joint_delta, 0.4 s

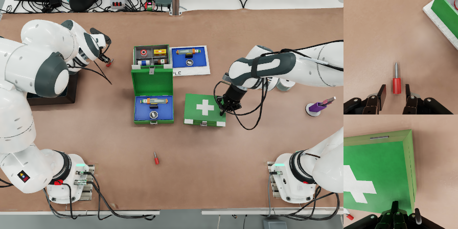R joints 46 5 -9 -146 45 133 11, 253 -211 93, -42 32 -85, -23 -94 -24, 0. L joints -44 31 30 -124 -54 157 64, 592 409 49, 21 -14 -97, -57 -82 0, 35. Camera -99 25 1034, 35 1 -94, 0 -100 -1

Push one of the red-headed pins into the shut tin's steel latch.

R506533509498516540472501 L500500500500500500500501
